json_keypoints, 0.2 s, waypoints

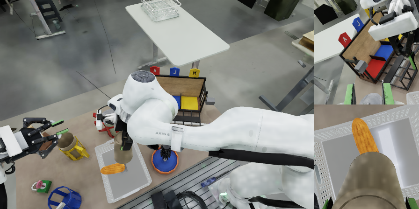R 361 37 273, 0 35 -94, 96 -25 -9, 70. L 417 201 436, 27 -92 -28, -88 -12 -46, 30. Camera 21 49 943, 53 -27 -80, -45 -89 0
{"right": {"points": [360.6, -4.8, 385.6, 317.4, 48.0, 277.1, 404.1, 25.8, 269.0]}, "left": {"points": [384.6, 311.6, 469.4, 395.1, 198.1, 424.4, 438.7, 203.8, 447.4]}}

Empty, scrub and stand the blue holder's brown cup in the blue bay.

{"right": {"points": [354.8, 15.9, 393.6, 333.5, 55.9, 279.7, 381.6, 43.4, 277.2]}, "left": {"points": [384.4, 311.6, 469.2, 394.8, 198.1, 424.2, 438.9, 203.9, 447.5]}}
